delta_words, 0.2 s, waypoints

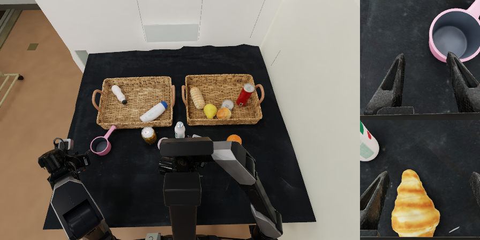R 67 787 246, 30 69 65, 92 -4 -38, 94. L -433 784 234, -9 70 71, 99 -1 13, 51. Camera 884, -1 89 45, 100 1 0

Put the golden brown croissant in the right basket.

R left 20 down 5 near 17 ccw 3 L right 0 tipaway 0 close 1
